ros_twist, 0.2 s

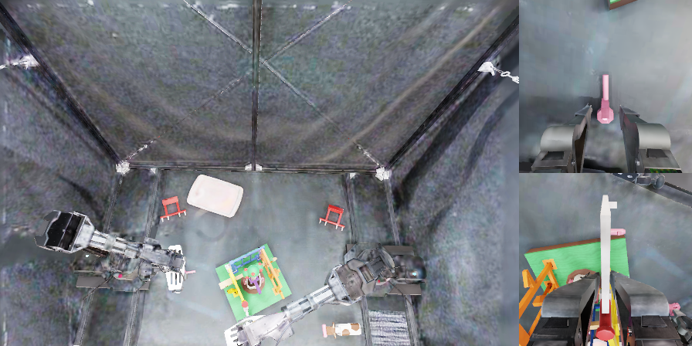R -202 0 182, 8 3 -100, -30 95 0, 8. L -29 258 44, 0 -1 -100, -99 -16 1, 32. Camera -197 -1 1249, 44 -2 -90, 2 -100 3

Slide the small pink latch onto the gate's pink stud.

right_twist: {linear: {x: 0.000, y: 0.000, z: 0.000}, angular: {x: 0.00, y: 0.00, z: 0.00}}
right_gripper: {position: 0.000}
left_twist: {linear: {x: -0.002, y: -0.002, z: -0.025}, angular: {x: 0.00, y: 0.00, z: 0.00}}
left_gripper: {position: 0.032}
